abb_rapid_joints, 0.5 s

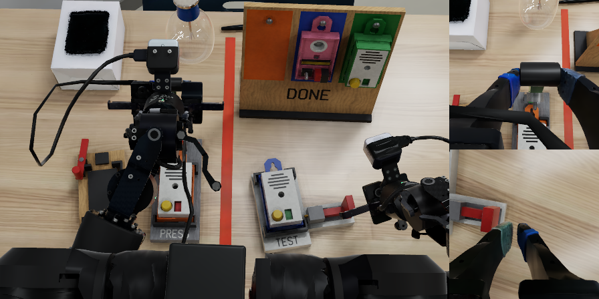R joints 16 71 -57 97 65 -9 -29, 253 -243 87, 40 13 -91, 34 -94 1, 3. L joints -16 -4 23 99 -1 24 63, 386 86 199, 76 1 -65, 1 -100 0, 34. Camera -99 -8 1012, 42 1 -91, 2 -100 0
T_ROB_R: MoveAbsJ [16.2,70.5,-57.1,97.2,65.3,-8.7,-29.4], vmax, fine, tool0;
T_ROB_R: g_MoveTo 3.2;
T_ROB_L: MoveAbsJ [-16.1,-3.9,23.2,99.4,-0.7,24.0,63.0], vmax, fine, tool0;
T_ROB_L: g_MoveTo 33.8;

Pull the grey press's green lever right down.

T_ROB_R: g_MoveTo 2.7;
T_ROB_L: MoveAbsJ [-20.7,-4.7,24.1,92.6,-4.6,24.7,59.2], vmax, fine, tool0;
T_ROB_L: g_MoveTo 23.4;
